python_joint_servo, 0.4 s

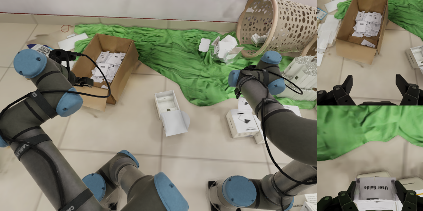R joints -94 -99 -107 -65 91 -2, 505 -464 155, 0 0 -100, -4 -100 0, 79. L joints -46 -55 -111 -85 72 40, 378 362 424, 47 -1 -88, 1 -100 2, 88. Camera -105 25 1048, 53 1 -85, 1 -100 0
right.servo_j([-1.639, -1.736, -1.873, -1.129, 1.581, -0.031])
right.gripper.move(0.079)
left.servo_j([-0.799, -0.955, -1.931, -1.480, 1.253, 0.697])
left.gripper.move(0.088)

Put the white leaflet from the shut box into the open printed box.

right.servo_j([-1.307, -1.793, -1.807, -1.134, 1.585, 0.183])
right.gripper.move(0.068)
